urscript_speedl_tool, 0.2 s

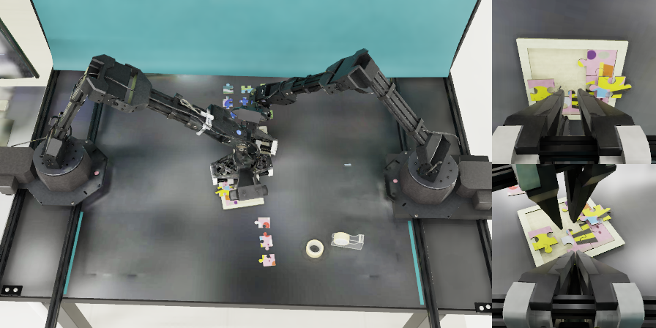R -6 1239 815, -24 41 -88, -97 -1 26, 0. L -7 1230 760, -2 100 1, -98 -1 -20, 13. Camera 1254, 0 83 56, 100 0 0

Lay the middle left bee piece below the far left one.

speedl(in_tool([0.000, 0.002, 0.000, 0.00, 0.00, 0.00]), a=5) # right
rq_move(255) # right
speedl(in_tool([0.000, 0.001, 0.002, 0.00, 0.00, 0.00]), a=5) # left
rq_move(201) # left
